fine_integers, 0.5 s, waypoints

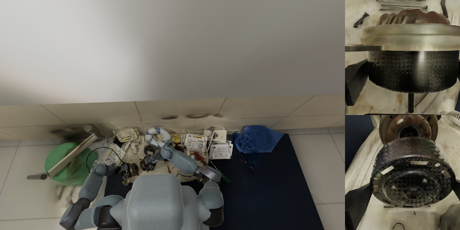R 310 160 99, -14 63 -76, 95 31 8, 93. L 277 273 53, 9 -65 -75, -96 -27 11, 92. Camera 32 -42 1548, 45 -3 -89, -4 -100 1
31014,16011,9915,-14600,-20912,-6313,9252,27715,27319,5277,20583,-14976,6667,9179

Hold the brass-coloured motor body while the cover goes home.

30902,16701,8363,-14667,-20947,-6238,7988,28623,24379,4479,20137,-15248,6888,7544
